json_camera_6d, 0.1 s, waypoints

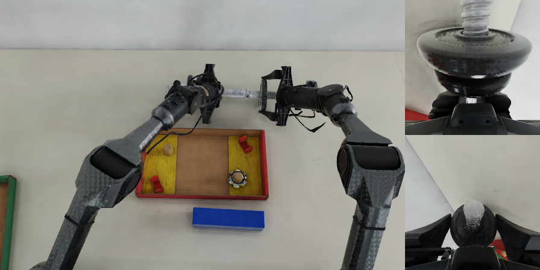R 187 -118 1005, -58 -15 80, -5 99 14, 93. L 44 -127 1007, 40 -19 90, 6 -97 -23, 24. Camera 909, 1 -42 -91
{"right": {"position": [0.187, -0.118, 1.005], "rotation": [0.814, -0.039, 0.579, -0.054, 0.988, 0.143], "gripper": 0.093}, "left": {"position": [0.044, -0.127, 1.007], "rotation": [-0.915, -0.142, 0.378, 0.057, -0.972, -0.226], "gripper": 0.024}}

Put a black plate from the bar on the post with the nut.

{"right": {"position": [0.183, -0.122, 0.999], "rotation": [0.807, -0.053, 0.589, -0.055, 0.985, 0.165], "gripper": 0.053}, "left": {"position": [0.045, -0.129, 1.003], "rotation": [-0.913, -0.153, 0.379, 0.064, -0.970, -0.237], "gripper": 0.000}}
